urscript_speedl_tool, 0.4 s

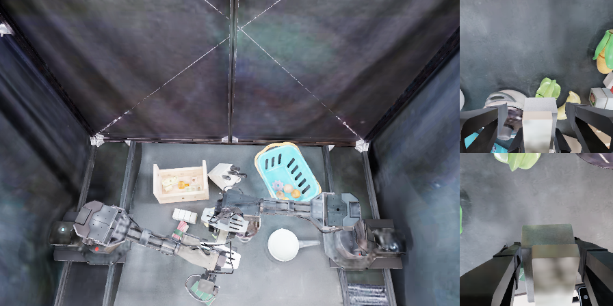R -9 1103 214, -5 98 -20, 96 -1 -28, 33. L -18 1106 171, 6 96 26, -96 -1 27, 64. Camera 1248, 1 90 43, 100 -2 0

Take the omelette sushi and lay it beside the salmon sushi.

speedl(in_tool([0.000, 0.000, 0.000, -0.01, 0.00, 0.00]), a=5) # right
rq_move(255) # right
speedl(in_tool([0.000, -0.001, -0.001, 0.00, 0.00, 0.01]), a=5) # left
rq_move(161) # left
